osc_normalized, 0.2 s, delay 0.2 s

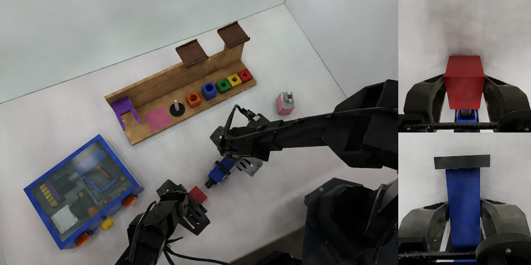R 275 -174 29, 4 -16 -99, -98 -22 -1, 37. L 225 6 27, 6 -23 -97, 97 23 0, 46. Camera 153 15 763, 31 -17 -94, -51 -86 -1

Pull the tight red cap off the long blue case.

[0.000, 0.000, 0.000, 0.000, 0.000, 0.000, 1.00, 0.056, 0.019, 0.033, 0.000, 0.000, 0.000, 1.00]
